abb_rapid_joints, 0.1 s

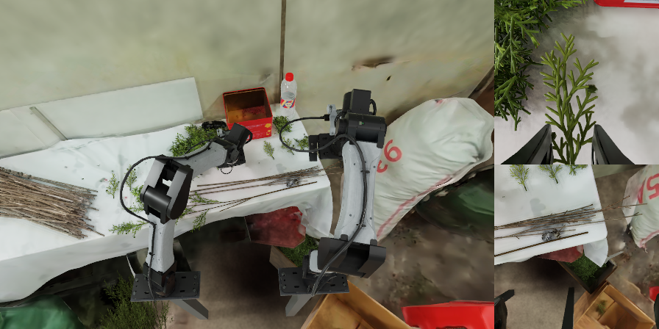R joints -13 77 98 -85 -6 -11, 273 -273 309, 46 1 -89, -1 -100 -1, 98. L joints -32 117 85 -31 -19 -37, 438 25 67, 52 6 -85, 16 -99 4, 29. Camera -192 -45 938, 57 1 -82, -3 -100 -3
T_ROB_R: MoveAbsJ [-12.8,77.2,98.4,-84.7,-6.1,-10.6], vmax, fine, tool0;
T_ROB_R: g_MoveTo 98.2;
T_ROB_L: MoveAbsJ [-31.8,117.2,84.6,-31.5,-18.8,-37.1], vmax, fine, tool0;
T_ROB_L: g_MoveTo 29.2;

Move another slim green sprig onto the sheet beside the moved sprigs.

T_ROB_L: MoveAbsJ [-31.8,112.3,87.1,-32.7,-19.4,-36.7], vmax, fine, tool0;
T_ROB_L: g_MoveTo 0.0;
